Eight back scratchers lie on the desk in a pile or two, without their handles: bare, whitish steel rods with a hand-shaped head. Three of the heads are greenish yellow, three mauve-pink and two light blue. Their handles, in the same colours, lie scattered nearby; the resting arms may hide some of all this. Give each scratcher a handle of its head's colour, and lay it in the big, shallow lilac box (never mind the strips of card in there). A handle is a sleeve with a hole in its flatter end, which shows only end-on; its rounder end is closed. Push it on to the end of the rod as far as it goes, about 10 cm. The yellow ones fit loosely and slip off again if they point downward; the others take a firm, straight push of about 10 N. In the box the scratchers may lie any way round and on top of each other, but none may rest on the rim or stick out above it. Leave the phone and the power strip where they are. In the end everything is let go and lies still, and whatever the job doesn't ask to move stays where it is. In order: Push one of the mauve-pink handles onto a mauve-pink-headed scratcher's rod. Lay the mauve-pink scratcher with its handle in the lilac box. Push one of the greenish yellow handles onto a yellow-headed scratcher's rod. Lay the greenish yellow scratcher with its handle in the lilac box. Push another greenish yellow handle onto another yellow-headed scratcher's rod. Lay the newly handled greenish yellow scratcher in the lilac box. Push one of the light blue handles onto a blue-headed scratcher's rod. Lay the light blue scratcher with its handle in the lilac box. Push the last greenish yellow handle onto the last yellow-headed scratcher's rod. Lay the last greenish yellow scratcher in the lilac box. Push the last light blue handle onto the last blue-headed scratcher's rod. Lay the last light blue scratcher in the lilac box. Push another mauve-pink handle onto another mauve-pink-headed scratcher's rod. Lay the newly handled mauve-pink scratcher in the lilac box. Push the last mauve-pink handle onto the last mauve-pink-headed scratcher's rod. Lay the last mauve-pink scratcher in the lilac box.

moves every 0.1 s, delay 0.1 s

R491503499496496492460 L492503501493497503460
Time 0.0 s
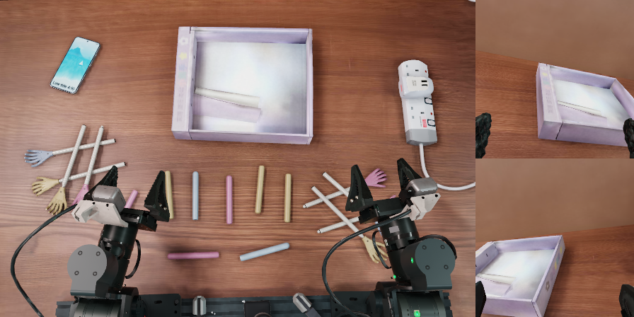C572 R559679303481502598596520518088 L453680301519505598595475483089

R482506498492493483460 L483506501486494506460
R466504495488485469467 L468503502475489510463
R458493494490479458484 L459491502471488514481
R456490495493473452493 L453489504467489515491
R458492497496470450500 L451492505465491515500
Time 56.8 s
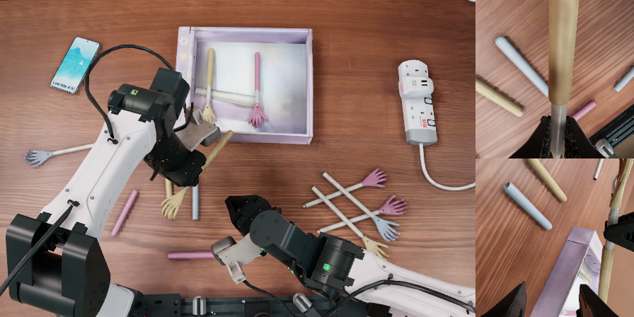C572 R497699286444566550455425549033 L477697303527595483579469447008

R512484472460522486500 L516503573509475505493
R512493472461527482500 L516503573508475504493
R514500471463531478500 L516504574509475503493
R511509474470530479500 L516505575509474501493
R508516477477527482500 L515505575509474500493
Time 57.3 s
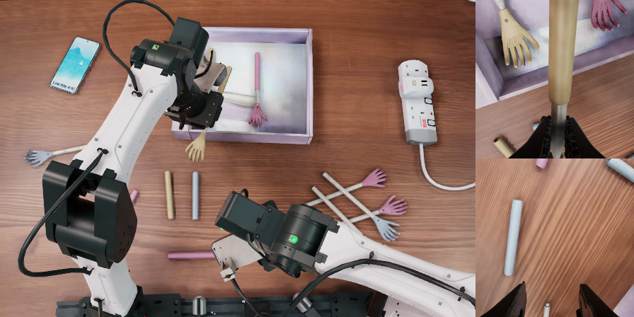C572 R508697274487598514458482589033 L484697334525597505592478468008

R505528484486519490500 L514513568507475500493
R502537490493512496500 L513521562505476500493
R504528493497506499500 L508534539496482501493
R512519491496503495500 L504542521490488501493
R510509493497502496500 L501546506486493502493
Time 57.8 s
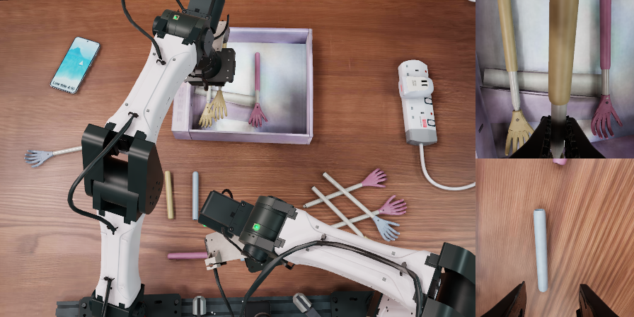C572 R507707271498600501474498597033 L489704358522596517597479490008

R508507494498501497500 L499547502485496501493
R508507495498501497500 L500538504491497500493
R508507495498501497500 L502531506496497499493
R506505496 L501517506499497499493
R504504497 L500510505499497499493
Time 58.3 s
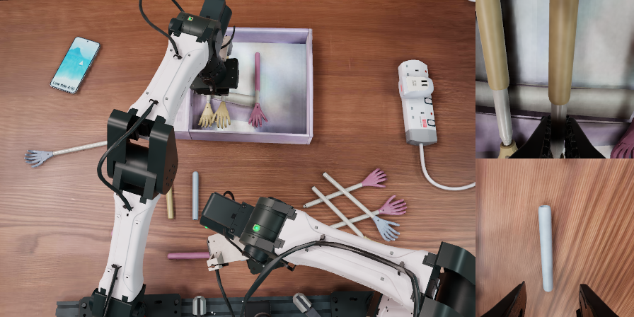C572 R508708270500600500475500597033 L490718359519598504598481495008

R503502498 L499510503499497499493
R502501499 L499510503
R501501499 L498509503
L498509501498498500493
L498509501498498500493
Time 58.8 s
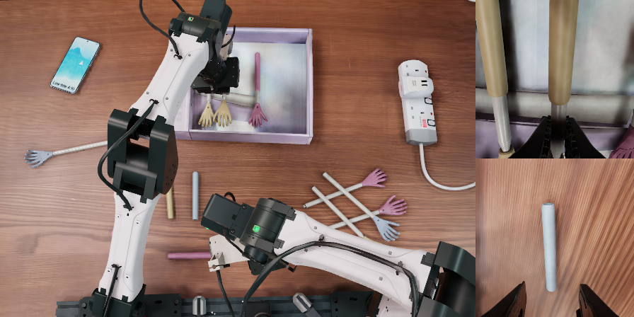C572 R509709269501600499476501597033 L490719359520598505598480496008

L498507501
L499501502
L500498502
L501497502
L501497502
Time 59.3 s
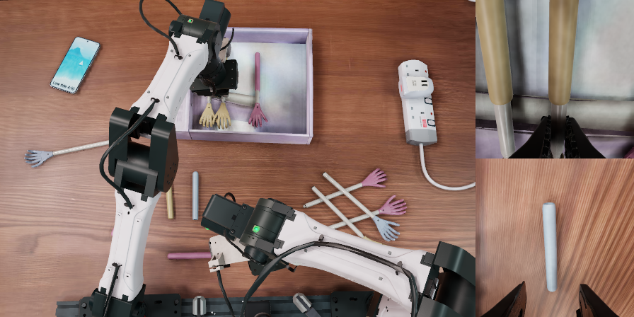C572 R509709269501600499476501597033 L489721359520598503598480498008

L501497502
L500498501
hold
hold
R501512499500499500509 L500500500500500500517
R502525498499499500509 L500500500500500500517
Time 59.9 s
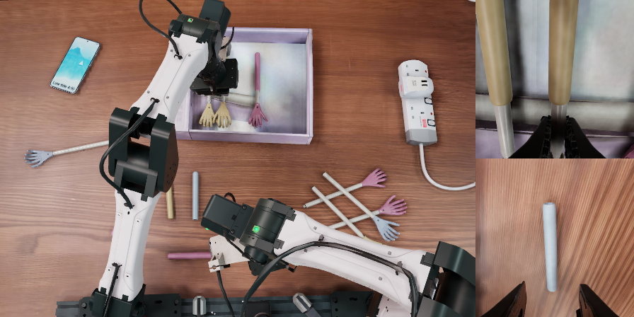C572 R509709269501600499476501597035 L490721360520598503598480498010

R504534497499499499505 L499496500500500500513
R506536496498499498500 L498492500
R505529497 L496476493
R504523498499499499500 L493463485
R503517499499499499500 L485448476501502501500
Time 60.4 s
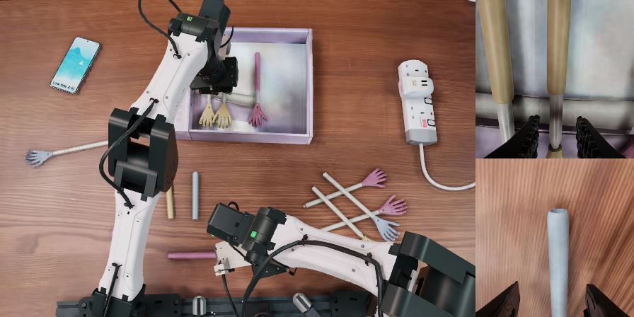C572 R512723267504600498476503597042 L489720359520598503598480498024

R503515499 L478434472504505500500
R503510499500499499500 L457449471507515503500
R504511499499499498500 L439472471508525506500
R504511499 L426496471506533509500
R504511499 L423506472505538511500
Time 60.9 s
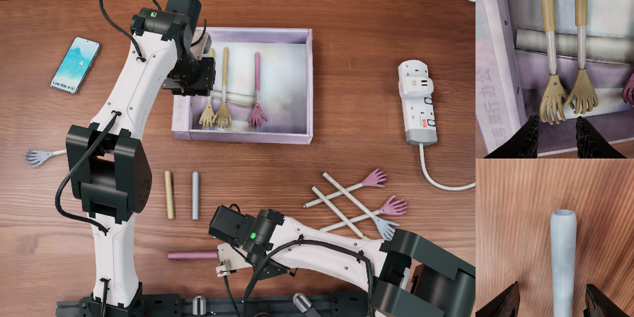C572 R512725267504600497476504597042 L475703350520598505597481486024

R501508500500499499460 L425506472506541512500
R499505501500499500460 L427502473506543511500
R500503498498499500483 L427499473505543511500
R499502498498499501489 L427500473504544511500
R499502497498499501489 L428502472503544510500
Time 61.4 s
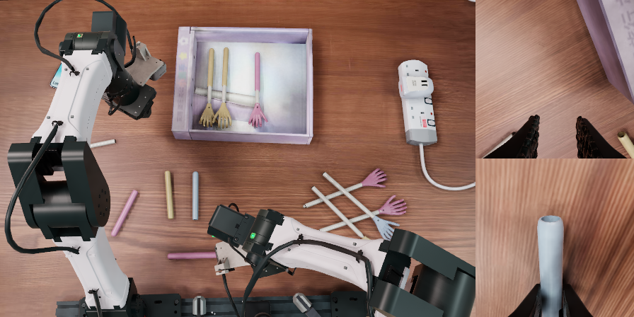C572 R511726268503600500476501597012 L443707341512599504584492447024

R499502497498499501489 L429502471501545510500
R498483498 L429502471500545509500
R497465498 L430502471499546508500
R490447502500499505490 L430503471498546507500
R476434510504499512490 L431504471496546506500
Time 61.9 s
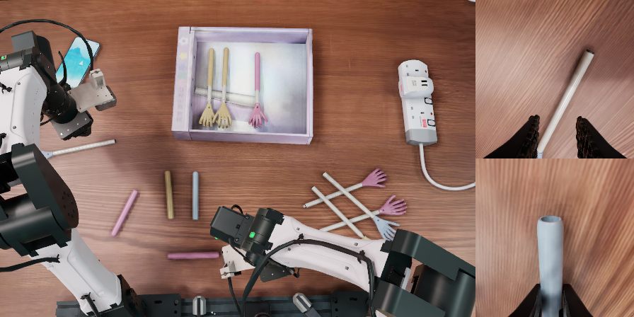C572 R516722266511599495476508597012 L412709332505600502552499415024

R476450510505499512490 L456504480496535505500
R482471508504499509490 L480503490497524503500
R489486505503499506490 L499503496497516501500
R490488505502499505490 L504503498497510500500
R490488505502499505490 L504503498497506500500
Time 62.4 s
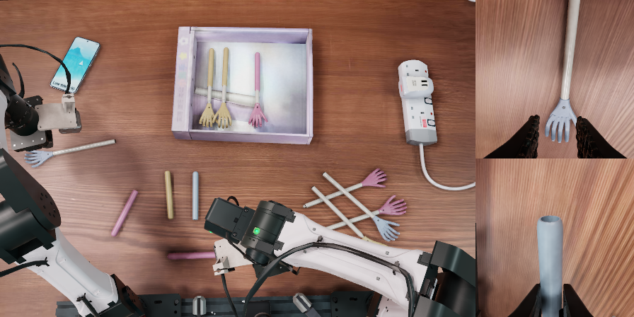C572 R512711267505600497476504597012 L396710327501600501524501403024

R490488505502499505490 L504503498497504500500
R492489504502499504490 L504502498497503500500
R494492503502499504490 L503501499
R497494502
R499497501
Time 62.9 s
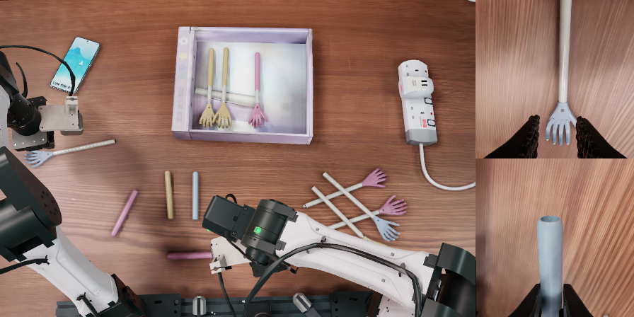C572 R510708268501600499475502597012 L397710326501600499520499402024

hold
hold
hold
R499497510502497505490 L497516496499499503509
R499495520505494511490 L494531492497498505509
R499491537511488520490 L498544487495498503505
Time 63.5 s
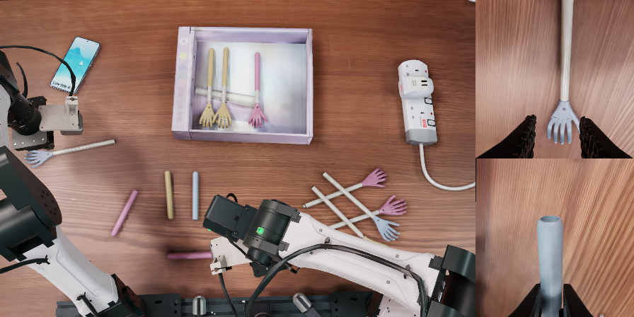C572 R509707270497600500473499596012 L396712327499600499519500402031

R506492547516484523490 L503549483493498500500
R511495549521480520490 L505541485494499499500
R510498546524478517490 L505533487495499499500
R510500543527478513490 L505526488496499499500
R510502542530479510490 L506523488496499498500
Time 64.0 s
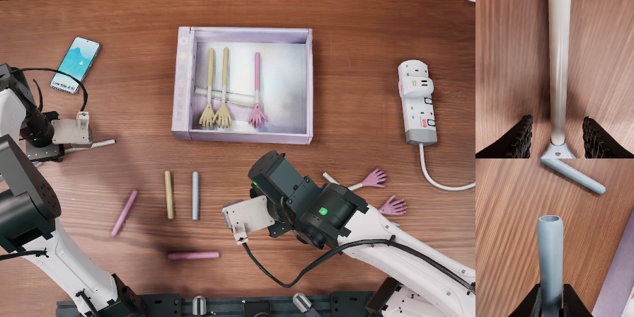C572 R506698293458586528466456583012 L396725324497600495519496402033

R509503540532482506490 L506520488496499498500
R509504538534484503490 L506520488496499498500
R509506537534487499490 L506520488496499498500
R510508537535490496490 L506520488496499498500
R507515531534494492490 L505518489497498498467
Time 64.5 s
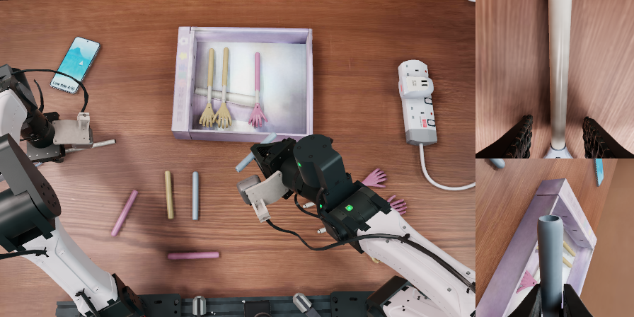C572 R506689315437551558466414538012 L396726324497600495519496402033

R506522524533497489490 L505516491497498499467
R498526504519500489490 L506514487496498498490
R492529488506502489490 L505513487496498498493
R493524485500503492490 L505502488496498498493
R499519490499504495490 L504490489497498498493
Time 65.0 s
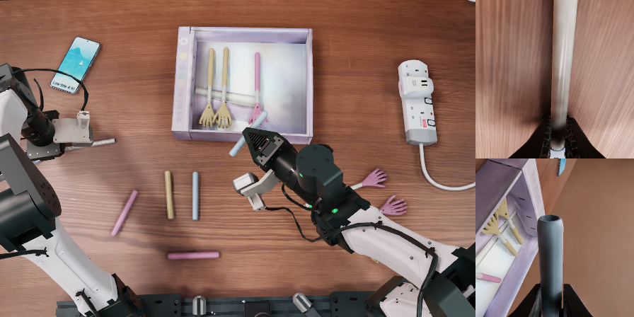C572 R501688321434529569461408502012 L395726326496600497519498402008

R506520495498506496490 L506469489
R506520495497505496490 L507449494502498501493
R506520495496504497490 L519443492506493500493
R507520496496503497490 L533444487507488498493
R508519496496503497490 L548459475504484494493
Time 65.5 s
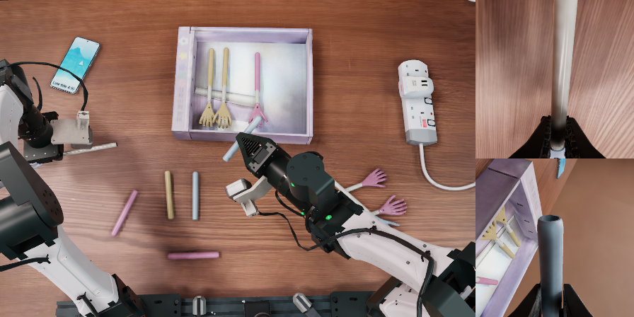C572 R499688319435529570460408501012 L400715320499600491521491403008

R507519496496503497490 L558478464500482490493
R507519496496503497490 L562487459497481489493
R507519496496503497490 L562488458496480490493
R506516498497502498490 L562486459495479491493
R504511499497501499490 L561486459494478491493
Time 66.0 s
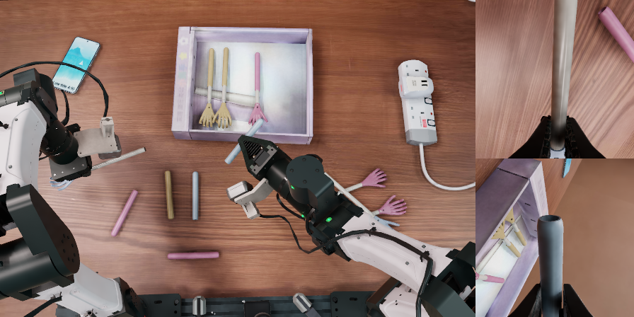C572 R500691318437531571458409503012 L422706306509599487535485408008

R502507500 L561487459493478492493
R501502500 L561488458491477493493
L562488458490477495493
L561489458488476496493
L560489457487476497493
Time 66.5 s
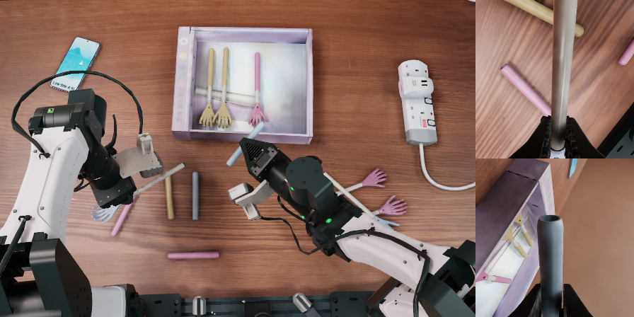C572 R501692318437533571458409505012 L446700291517596477550472418008

L560489456485475498493
L554492471487478499493
L549494487490480500493
L532497497493484500493
L520497503496488499493
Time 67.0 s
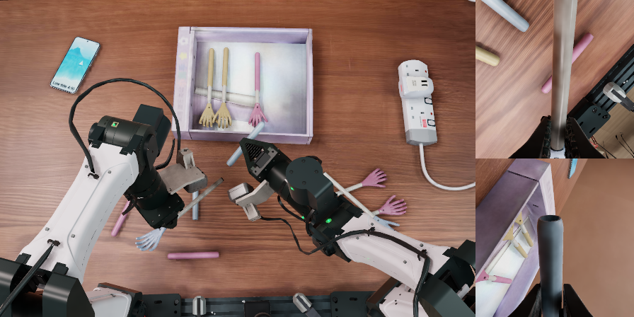C572 R501692318437533571458410505012 L467697280521592467564461433008

L511497506499491498493
L509497506500494498493
L508498505500496497493
L507498504501497497493
L506498503501498497493
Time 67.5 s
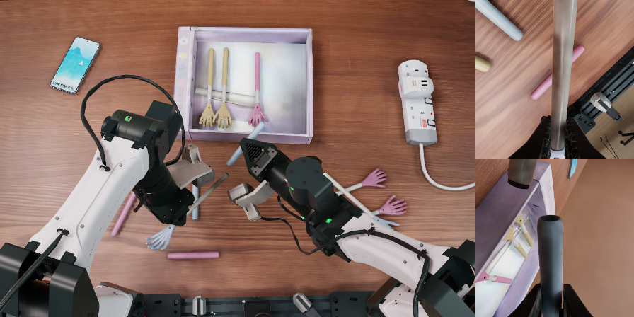C572 R501693318437533571458410505012 L470697281522591465569460439008

L505498502501498497493
L505498502501498497493
L505498502501498498493
L505498502501498498493
L504498501501498498493
L503498501
L502499501
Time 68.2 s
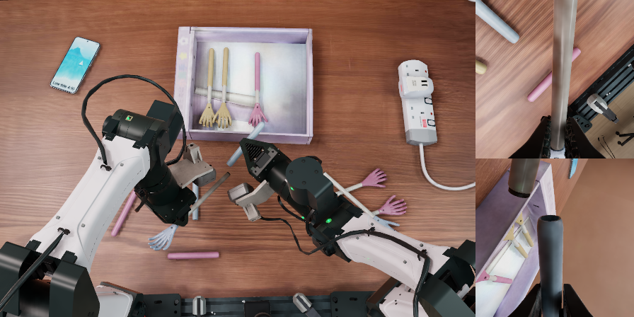C572 R501693318437533571458410505012 L472697281523591465569459440008

hold
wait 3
R502505500498502500490 L499499500500499501493
R504510499495503499490 L499499500500497501493
R502509498495501499490
R499504498497499501490
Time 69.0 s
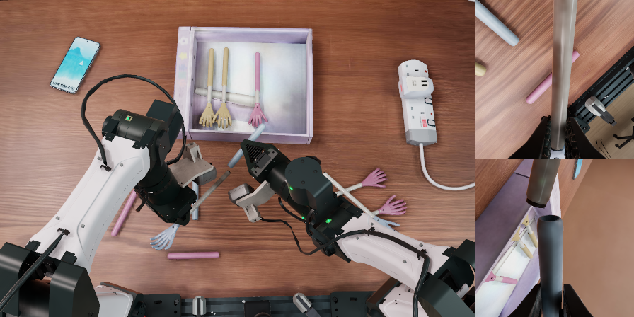C572 R501695318438536570456410508012 L472697281525591465570459442008

R493499495499496502490 L499500500500500500493
R490499492499493502490
R491498492500492501490 L499500500500502500493
R492498493502492499490
R493498495506491495490
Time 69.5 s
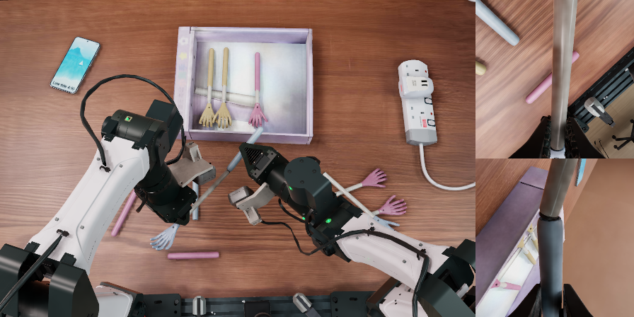C572 R500695316436537567457410508012 L472696281525591466571459442008

R495498496509491492490
R495498496511491491490
R495499496511491491490
R496502495504494495490
R497506494497497499490 L500500500501501499493
